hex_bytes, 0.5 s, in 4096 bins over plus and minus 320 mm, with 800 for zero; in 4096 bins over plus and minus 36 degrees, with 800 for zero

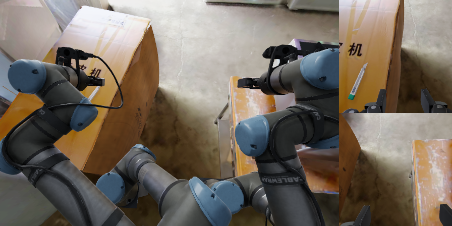R 315 531 346, 5 88 46, 100 -1 -8, 88. L -285 575 395, 9 83 56, 99 -1 -14, 50. Camera 1052, 1 91 41, 100 -2 0

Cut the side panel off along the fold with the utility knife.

8008008008008008000006F35EBAA66AAAD29476E5
